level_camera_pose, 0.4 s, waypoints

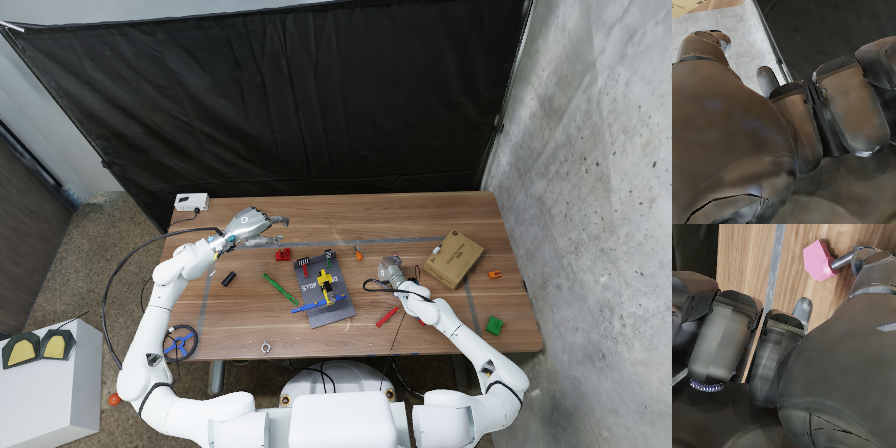R 213 1337 697, 51 58 64, 76 5 -65, 45, tips -45 -138 233, -43 -193 235, -13 -144 130, 6 -146 130, 25 -150 123. L -181 996 652, 60 73 32, 36 -61 70, 30, tips -36 143 235, -36 180 235, -12 143 138, 9 144 134, 28 149 125. Camera 1391, -1 83 56, 100 2 0
R553834424551558564576505435045t500500500i500500500m500500500r500500500l500500500 L455749413560573532536439570030t500500500i500500500m500500500r500500500l500500500

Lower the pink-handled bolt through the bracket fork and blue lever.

R557833427538576552575507435048t500499500 L455749413561573532536439570032i500499500
